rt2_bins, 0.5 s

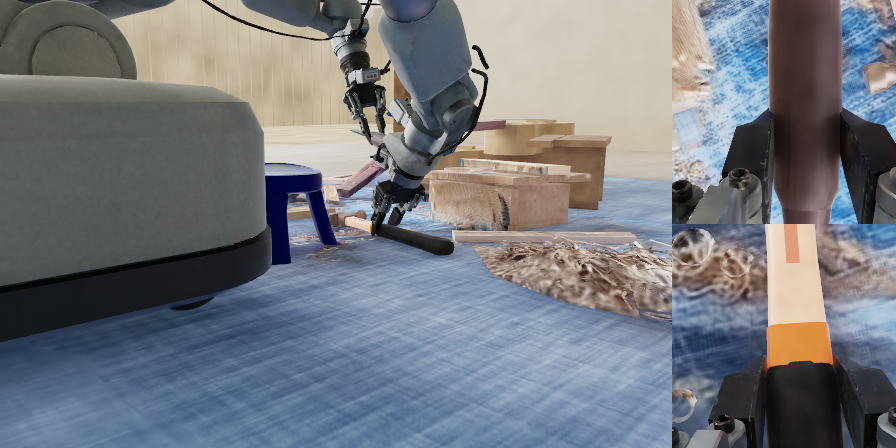R 416 -36 13, 12 56 -82, 98 -21 0, 31. L 543 100 173, -6 -44 -90, -89 43 -15, 26. Camera -425 -827 245, 66 72 -19, 74 -68 0

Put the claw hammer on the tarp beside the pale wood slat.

0 128 120 151 120 124 147 255 128 128 128 128 128 128 255
